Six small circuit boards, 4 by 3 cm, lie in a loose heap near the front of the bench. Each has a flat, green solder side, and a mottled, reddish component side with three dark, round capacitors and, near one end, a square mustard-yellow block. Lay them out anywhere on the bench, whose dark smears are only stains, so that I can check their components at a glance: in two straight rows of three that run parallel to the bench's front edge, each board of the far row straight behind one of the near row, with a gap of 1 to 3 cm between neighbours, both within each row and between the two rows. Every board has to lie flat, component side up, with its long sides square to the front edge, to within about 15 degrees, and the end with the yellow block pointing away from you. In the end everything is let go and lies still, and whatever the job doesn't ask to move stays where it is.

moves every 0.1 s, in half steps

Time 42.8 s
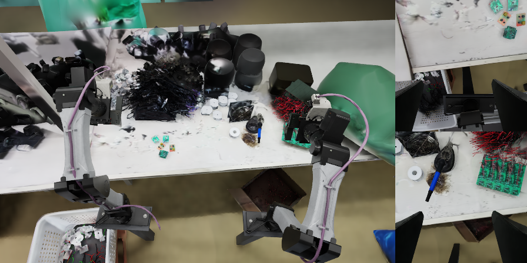C558 R597671364502554584600500497087 L420672368501589545600500497087

L510514501494502501492
L520526502490502501492
L537548506486504501487
L545560510484502502492
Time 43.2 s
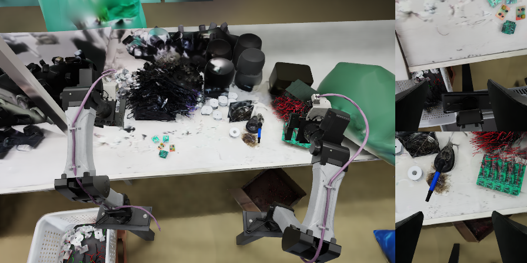C558 R597671364502554584600500497087 L424678368502592540600500494073

L549568511484502504495
L549568511486500503492
L551568509486498503492
L551568509486496503500
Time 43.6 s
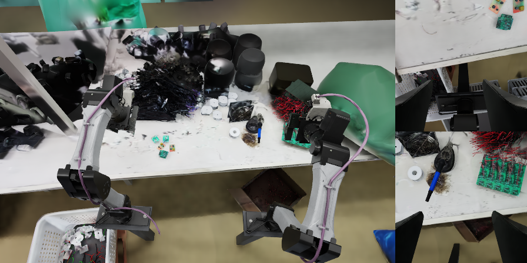C558 R597671364502554584600500497087 L432689369502595531599501490064

L537550508490496503500
L537552508490496503492
L541556510490496503492
L551566509488498503495
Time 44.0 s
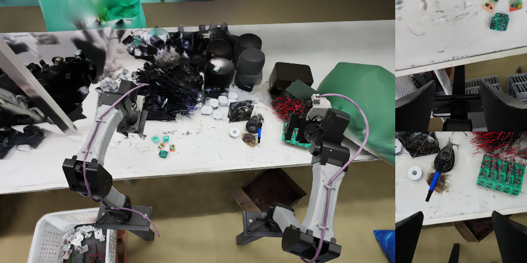C558 R597671364502554584600500497087 L439699370501597525599502488056

L541554508490498501500
L541552506490498501500
L543556510490498503500
L553568509486500503500
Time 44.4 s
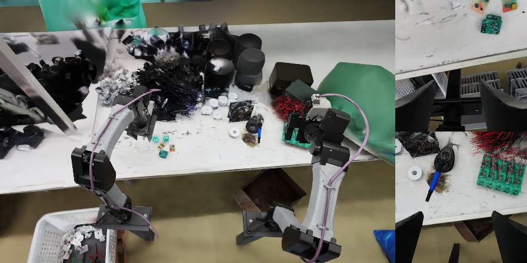C558 R597671364502554584600500497087 L446708371500598518599502486056

L541556506488498503500
L541554506490498503500
L545556510490498503500
L553568509488500503500
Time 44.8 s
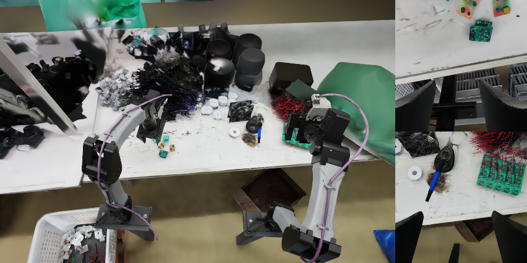C558 R597671364502554584600500497087 L452716372499599513599503485056

L541556506488498503500
L539552504488498501500
L539546506490498501500
L543546510490500499500
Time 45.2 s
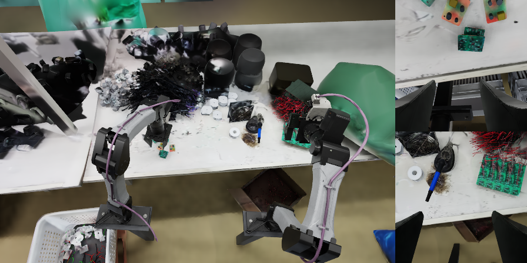C558 R597671364502554584600500497087 L458728372496600503598505483056

L537530510494500499500
L530520515
L528514519503498494500
L524514518503500494500
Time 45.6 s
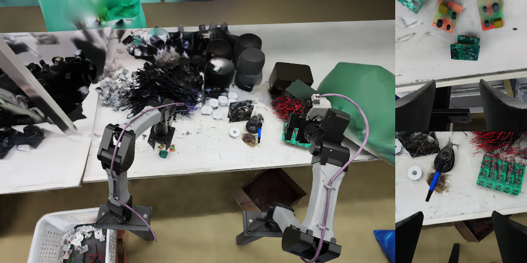C558 R597671364502554584600500497087 L460733372495600500598505483056

L521518512
L521510510
L518512504
L516516502
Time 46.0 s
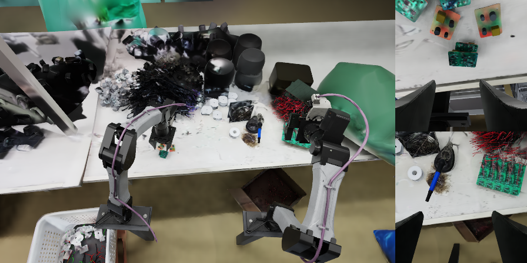C558 R597671364502555584600500497087 L461735374495600501598505483056

L514520501
L512524495
L512520495
L512514495
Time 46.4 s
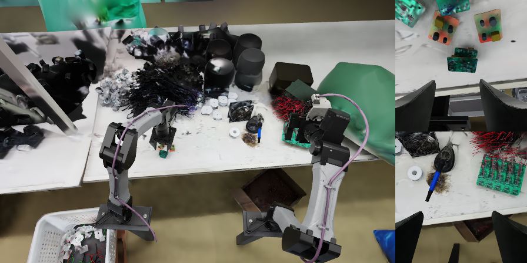C558 R597671364502555584600500497087 L461737374495600501598505483056

L512508497
L512508497
L512508499
L510506497
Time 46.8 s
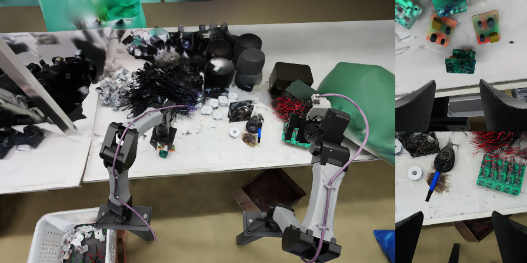C558 R597671364502555584600500497087 L462737374496600501598504482056

L508504497
L504502500
hold
hold
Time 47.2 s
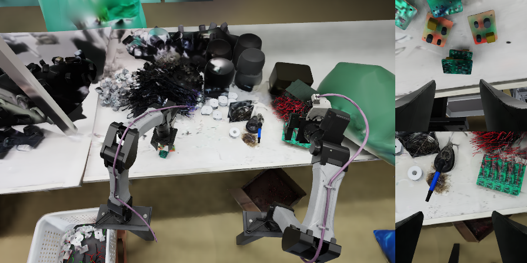C558 R597671364502555584600500497087 L463738374497600500598503483056

hold
L498512498
L496522498500502498500
L496526496
L494520497
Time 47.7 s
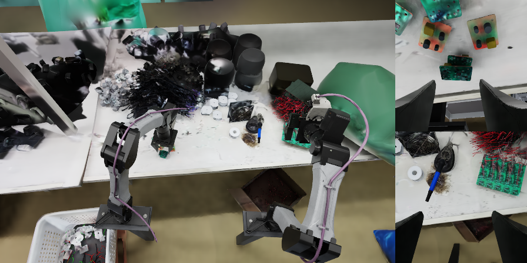C558 R597671364502555584600500497087 L463741373498600501598502483056

L494516499
L494516503
L494512503
L494512503
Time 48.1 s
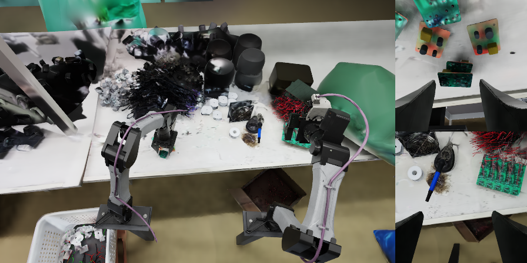C558 R597671364502555584600500497087 L463744373498600500598502483056

L494510505
L494508505
L494506503
L494504503
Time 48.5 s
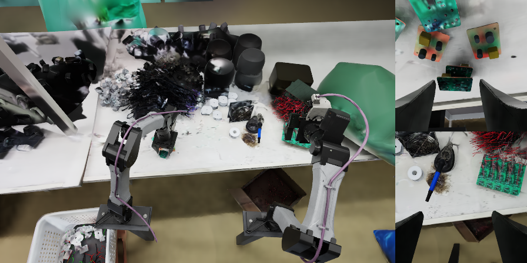C558 R597671364502555584600500497087 L463745373498600500598502483056

L494502505
L494500503
L494500503
L494500503
L494500503
L496498502
hold
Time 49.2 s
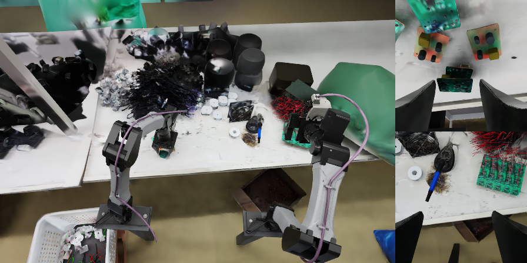C558 R597671364502555584600500497087 L463746373498600500598502482056

hold
L498498502500502498473
L498498502500500498473
L498498502500500498485
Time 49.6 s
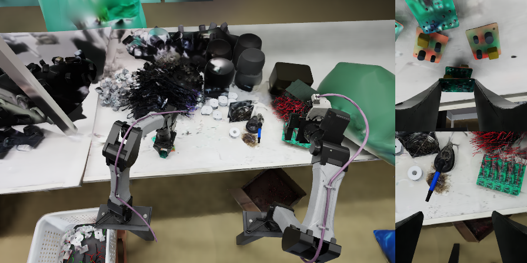C558 R597671364502555584600500497087 L463746373498600500598501481040

L498498502500498500490
L498498502500498500490
L500498502500500500490
R490504501493500509493 L503480510504500498490
R480508504488500517493 L508462519506500497490
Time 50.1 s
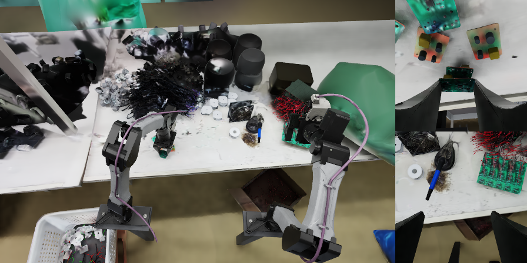C558 R596673364501557582600502497083 L463745373498600499598501481040

R457512510481502528489 L510442521508500495490
R431506515479502536493 L512424525511500491490
R415508516480502542489 L518432520518504478490
R415510518478506542493 L526438518523508466490
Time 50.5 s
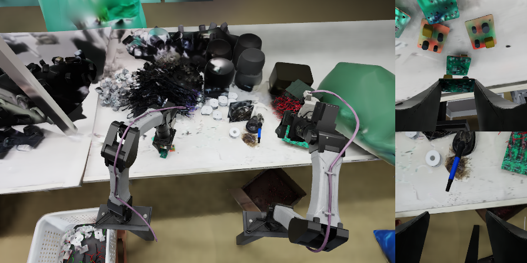C558 R588677365491567574599516497072 L463740374500600499598499481040

R439502512485508532500 L523448512521508470490
R435504512485508534500 L526460496515510466490
R427506513482506538500 L533470493514512462490
R439504512485504532500 L527472491511510469490
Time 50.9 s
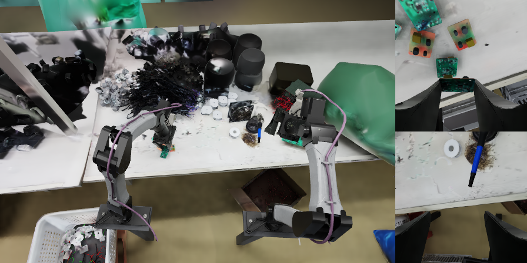C558 R577682368480574564594533491068 L467736376519598509596483477040

R431508513481504534500 L531464493515510464490
R421508512480504538500 L538462494518512460490
R433504509485502532500 L529464493513510467490
R429508509481504536500 L533460493515512464490
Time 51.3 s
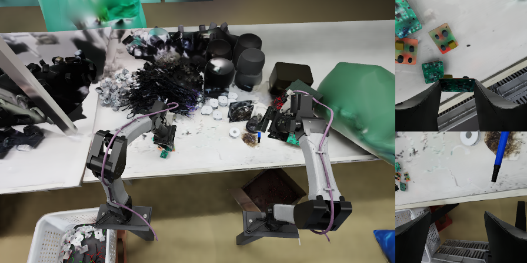C558 R568686370470577556588545485068 L471734376536592514591469472040

R421512512480504538500 L540458498518512460490
R431512511483502534500 L534462495515510466490
R427520509479502536500 L535458493515512464490
R420526508476502539500 L540456494518512458490
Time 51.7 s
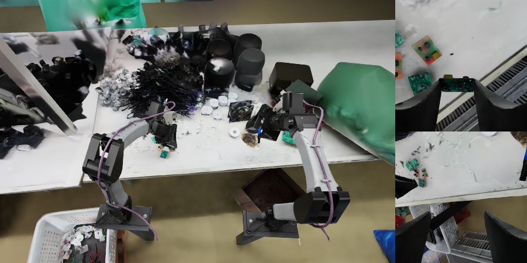C558 R559688372460576551580556480068 L476731377551583520583457466040

R428526505477500534500 L531460493515510464490
R426532501471500537500 L533456489514512462490
R420532504472500539500 L539454492516512460490
R430526501475500533500 L533458491513510467490
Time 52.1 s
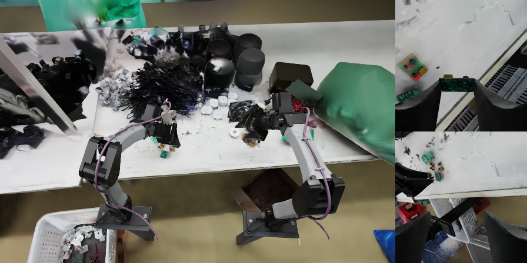C558 R549693375448574543570566472068 L481729378566571524573447457040

R425532497471500535500 L535456487510510463490
R420530502472500539500 L537454490514510458490
R429526497473500535500 L531458489509510465490
R429534493467500535500 L531456483506512463490
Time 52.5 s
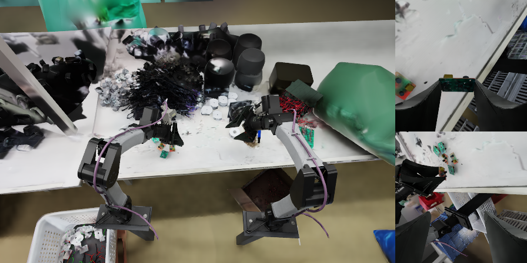C558 R539699377437569536559572465068 L485726379578556527561439450040

R423532497467500537500 L535454487512512459490
R431528495471498533500 L529460485509510465490
R429534491465498536500 L530462477502512464490
R423532495467500537500 L532462483504512461490
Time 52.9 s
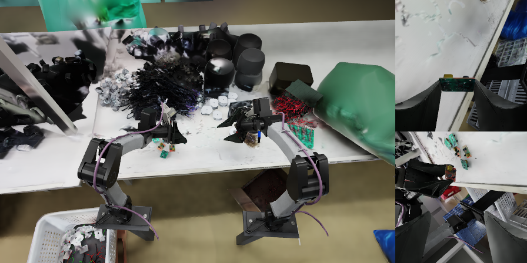C558 R531703379428563530549576458068 L489721380587540529549436441040

R433528492469498533500 L528470481501510468490
R432536484463498534500 L526484475493512469490
R429534491463498536500 L528488477495514466490
R437532488465498532500 L526492477493514471490
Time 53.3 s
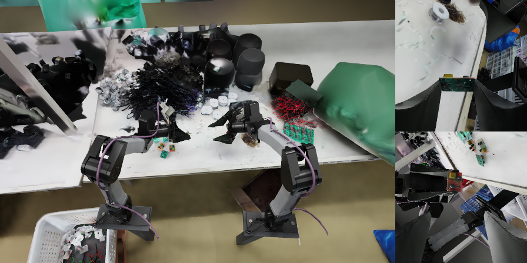C558 R519709382417550524534580450068 L494715382595516528532436430040

R442534484461498530500 L520500474486512477490
R450528487464498528500 L514500477486510481490
R454524486466498525500 L510498481488508483490
R460526484468496521500 L508502483489508487490
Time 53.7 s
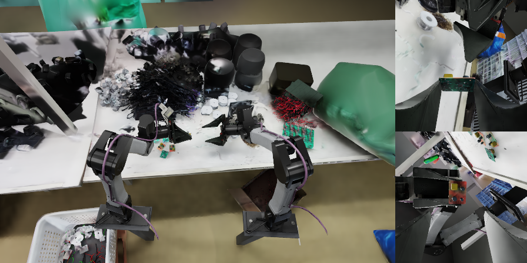C558 R512714383411541520523578441068 L496714381597506525522434429040

R472516483475496516500 L508504483487506493490
R476514482477496514500 L507504485490506497490
R476510482479496514500 L505500487494504497490
R474514482481494514500 L505500489496504498490
